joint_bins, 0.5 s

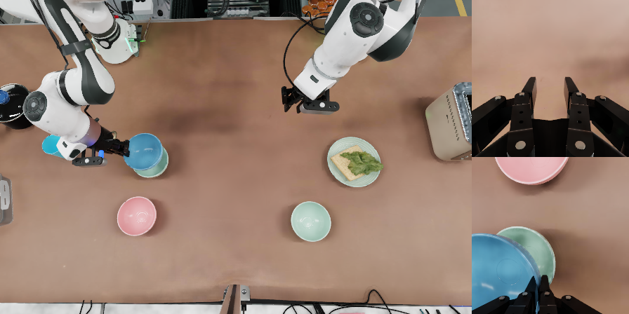R joints 0 11 12 -127 16 139 0, 535 -370 137, 0 22 -98, 2 -98 -22, 6. L joints -18 -4 -17 -124 -15 127 -28, 443 188 290, 0 -23 -97, 2 -97 23, 36. Camera 854 31 1052, -32 -2 -95, -1 100 -2

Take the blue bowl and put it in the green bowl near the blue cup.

128 136 129 130 125 133 129 1 128 129 128 129 128 128 128 101
